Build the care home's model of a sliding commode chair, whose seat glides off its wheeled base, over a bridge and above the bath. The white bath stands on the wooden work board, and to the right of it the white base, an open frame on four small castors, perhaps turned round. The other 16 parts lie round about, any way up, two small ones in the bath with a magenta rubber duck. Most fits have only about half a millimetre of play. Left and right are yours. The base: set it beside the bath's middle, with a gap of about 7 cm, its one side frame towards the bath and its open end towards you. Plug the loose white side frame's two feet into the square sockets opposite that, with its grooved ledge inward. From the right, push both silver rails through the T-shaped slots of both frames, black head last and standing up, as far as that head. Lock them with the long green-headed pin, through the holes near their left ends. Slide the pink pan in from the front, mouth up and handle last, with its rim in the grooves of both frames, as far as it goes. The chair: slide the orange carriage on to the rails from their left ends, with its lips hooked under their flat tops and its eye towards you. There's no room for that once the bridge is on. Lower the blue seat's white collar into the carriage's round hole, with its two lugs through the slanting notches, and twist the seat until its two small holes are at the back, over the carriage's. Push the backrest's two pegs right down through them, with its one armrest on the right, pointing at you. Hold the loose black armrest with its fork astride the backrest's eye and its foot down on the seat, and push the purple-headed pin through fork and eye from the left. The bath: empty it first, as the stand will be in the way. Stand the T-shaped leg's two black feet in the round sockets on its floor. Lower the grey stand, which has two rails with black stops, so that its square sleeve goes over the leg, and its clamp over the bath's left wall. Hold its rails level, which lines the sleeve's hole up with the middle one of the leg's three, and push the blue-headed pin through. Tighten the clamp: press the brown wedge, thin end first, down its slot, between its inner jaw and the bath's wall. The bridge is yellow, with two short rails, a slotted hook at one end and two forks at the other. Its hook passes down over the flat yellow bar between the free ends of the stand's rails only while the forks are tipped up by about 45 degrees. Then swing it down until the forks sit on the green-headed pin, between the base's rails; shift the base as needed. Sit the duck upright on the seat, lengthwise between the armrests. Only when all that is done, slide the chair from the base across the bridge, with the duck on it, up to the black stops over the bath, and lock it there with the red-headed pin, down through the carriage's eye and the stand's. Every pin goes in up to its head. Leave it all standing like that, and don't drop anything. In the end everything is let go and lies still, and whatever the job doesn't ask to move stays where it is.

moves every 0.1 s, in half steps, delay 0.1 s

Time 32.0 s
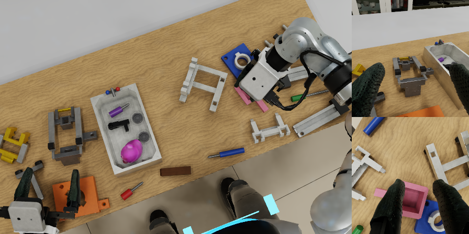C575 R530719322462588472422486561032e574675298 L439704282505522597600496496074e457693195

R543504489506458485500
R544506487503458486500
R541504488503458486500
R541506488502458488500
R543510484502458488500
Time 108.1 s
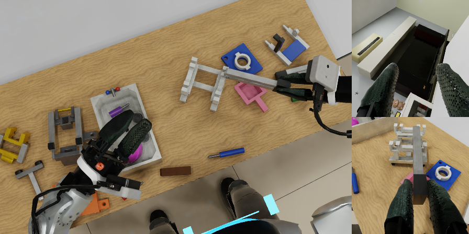C575 R545711324414546521524501597014e596664277 L480671299561469573546589499042e443691222

R515522506497504490490 L487484516489488457500
R514516501497502490490 L486488518486486458500
R508508501 L486492518486486458500
R506506500 L488498519484486459500
R506506500 L490502520481486460500
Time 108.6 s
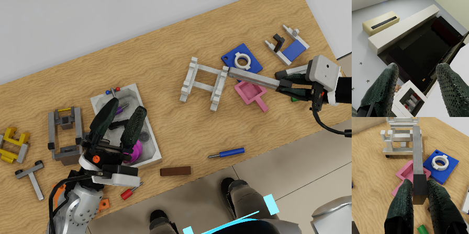C575 R547714326416549523528502596014e596665277 L476668304541459582572569499042e444694222

R506504500 L490508520478486462500
R504504500 L492510520478486463500
R506504500 L494512521480486464500
R506504500 L496516522477486465500
R506506500 L499522523474486466500
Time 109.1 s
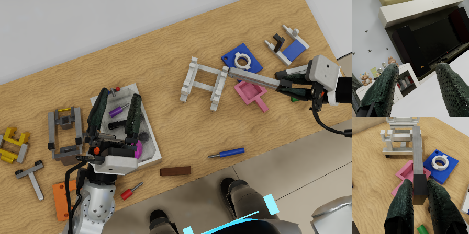C575 R547714326416549523528502596014e596665277 L473669309518464591590544500042e445696224

R506504500 L501526524474486468500
R506506500 L506532524471486469500
R506504500 L506536524471486469500
R506504500 L511542521468488472500
R506504500 L513546522467490474500
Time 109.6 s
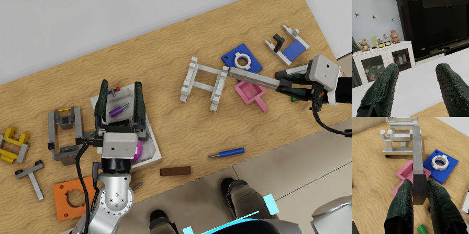C575 R547714326416549523528502596014e596665277 L472674315500481598598519504042e447700233

R506504500 L519550522464490475500
R506504500 L524552522463490475500
R504504500 L526558521461492478500
R504504500 L529562520460494480500
R504504500 L536564518458496481500
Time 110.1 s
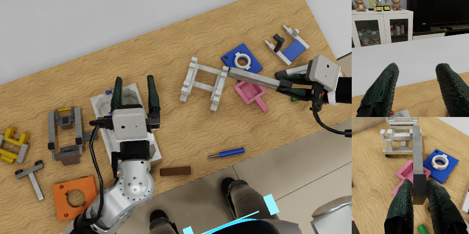C575 R547714326416550523528502596014e596665277 L477685320492508599600499508042e453702245

R504504500 L543564517457500483500
R504504500 L549568513456504487500
R504504500 L553568508457506490500
R504502501 L537546504472506495500
R504502501 L541542499475510499500
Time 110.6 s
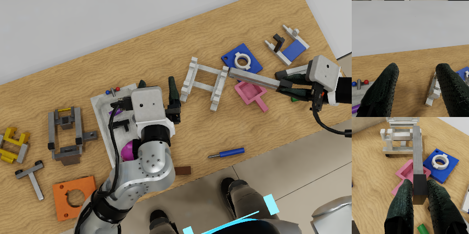C575 R547714326416550523528502596014e596665277 L487698323497539592599489508042e459702255

R504502500 L550546498472514500500
R504504500 L546536498477512499500
R504504500 L548540493477518504500
R504504500 L556542488476522508500e528498522
R504504500 L547532488482520508500e526500516
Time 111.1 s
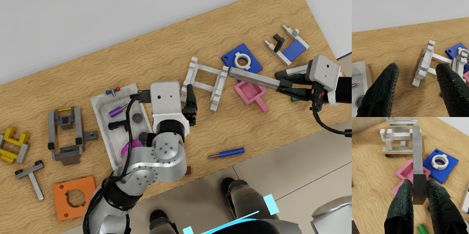C575 R547714326416550523528502596014e596665277 L496707322505557582599489501042e463701259

R504504500 L547530484485524511500
R504504500 L543528483486526514500
R503504499 L540522486489524511500
R503504499 L537518482493524512500
R503504499 L533516483495524513500
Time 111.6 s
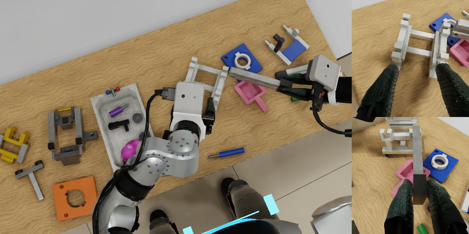C575 R547714326417550523528502596014e596665277 L505714319515567572599494485042e467701262

R503504499 L535514481497526514500
R503504499 L527510487498520510500
R503502499 L519510495500512506500
R503502499 L514510503500506504500
R503504499 L512510507503504503500
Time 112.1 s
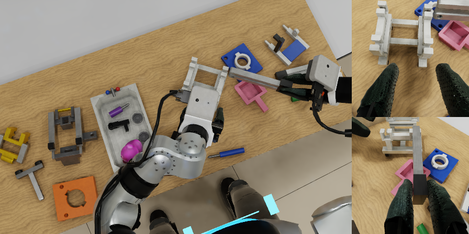C575 R547714326417550523528502596014e596665277 L511717316520571567596498472042e468700263

R503504499 L510512508505502504500
R503502499 L510512508505502504500
R503502499 L510512508
R503504499 L508508507
R504504500 L505504504e515510499
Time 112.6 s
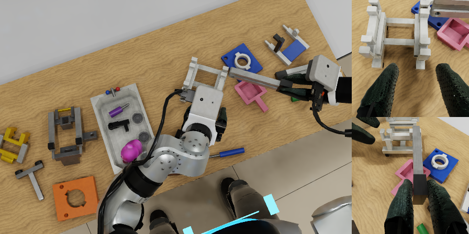C575 R547714326417550523528502596014e596665277 L512720317520571567596500471042e469700263

R503504499 L504500501e513510499
R503502499 L504496501
R503502499 L499494504
L501496503
R504502500 L503496503
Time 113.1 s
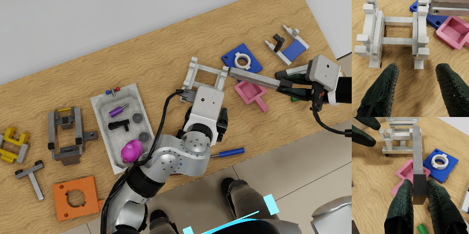C575 R547714326417550523528502596014e596665277 L513721317521571567596500471042e471702263

R504504500 L503496503
R503502499 L503496503
R503502499 L504496501
R503504499 L504496501
R504504500 L502496501
R504502500 L504496501
L504496501
R503502499 L502496501
R503502499e510524485 L502496501
R503502499e515550472 L502496501
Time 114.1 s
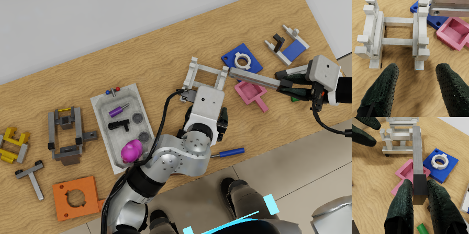C575 R547715326417550523528502596014e596666277 L513721317520571567596500471042e471702263

R503492510505500498490e512564468 L502496501
R499484513508498497490 L502496501
R503488510506498496490 L502496501
R504496501 L502496501
hold
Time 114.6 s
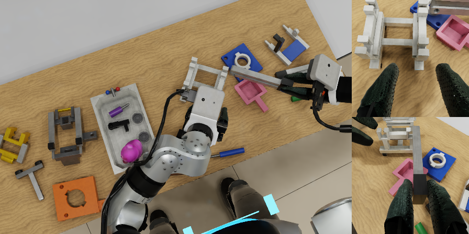C575 R548715326417550524529502596014e598675273 L513721317521571567596500471042e471702263

hold
hold
hold
L507510509501502503496
L509520514
L508522514
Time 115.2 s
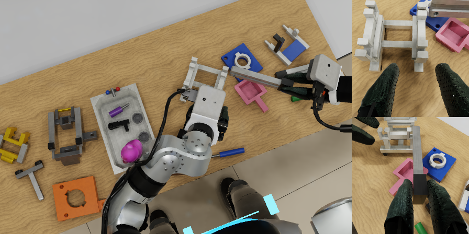C575 R548715326417550524529501596014e598675273 L514721318521570568595501470040e471702263

L501520513
L501518513
L503516514
L503514514
L502512511
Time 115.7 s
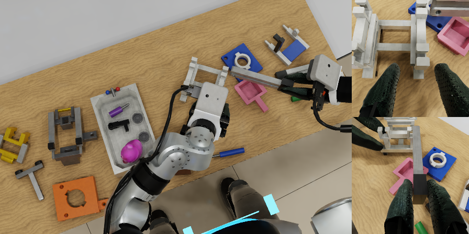C575 R548715326417550524529501596014e598675273 L515725321520571568595502470039e472702264

L501510509
L501508509
L501508509
L501510509
L502506507
